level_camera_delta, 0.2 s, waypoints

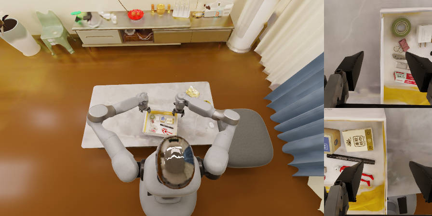R 128 1243 489, -1 100 -10, 99 0 -14, 63. L -165 1243 529, 0 100 4, 99 0 -14, 59. Camera 1398, -1 91 42, 100 1 0

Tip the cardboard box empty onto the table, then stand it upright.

R500500500500500500499 L501499501500500500499
